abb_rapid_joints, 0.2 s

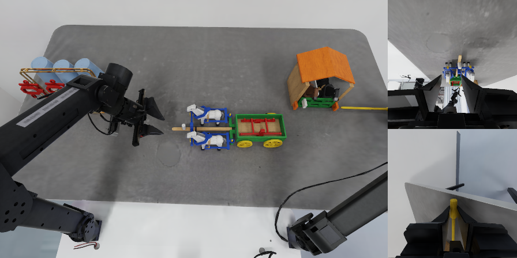R joints -51 144 122 -41 -29 46, 424 -708 27, 60 -1 -80, -80 1 -60, 15. L joints -17 93 69 -51 35 -113, 290 103 130, 2 -61 -80, 100 2 0, 44. Camera 3 -16 717, 43 3 -90, 3 -100 -2
T_ROB_R: MoveAbsJ [-51.0,144.3,122.3,-41.0,-28.8,46.4], vmax, fine, tool0;
T_ROB_R: g_MoveTo 14.6;
T_ROB_L: MoveAbsJ [-16.6,92.7,69.0,-51.2,35.0,-112.6], vmax, fine, tool0;
T_ROB_L: g_MoveTo 44.2;

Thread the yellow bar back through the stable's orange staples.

T_ROB_R: MoveAbsJ [-50.6,142.5,119.1,-39.5,-28.7,46.8], vmax, fine, tool0;
T_ROB_R: g_MoveTo 0.0;
T_ROB_L: g_MoveTo 44.8;
